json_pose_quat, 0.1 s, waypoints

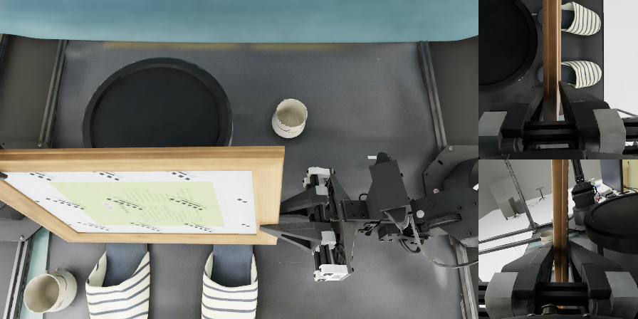R -79 -35 225, -1 100 6, 96 2 -26, 13. L -40 260 352, -17 -51 -84, -98 -2 21, 13. Camera -128 -2 681, 29 2 -96, 1 -100 -1
{"right": {"position": [-0.079, -0.035, 0.225], "rotation": [0.580, -0.544, -0.419, -0.438], "gripper": 0.013}, "left": {"position": [-0.040, 0.260, 0.352], "rotation": [0.256, 0.704, -0.653, 0.114], "gripper": 0.013}}

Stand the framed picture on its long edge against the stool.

{"right": {"position": [-0.069, -0.035, 0.165], "rotation": [0.549, -0.539, -0.448, -0.454], "gripper": 0.000}, "left": {"position": [-0.040, 0.250, 0.312], "rotation": [0.244, 0.699, -0.661, 0.120], "gripper": 0.000}}
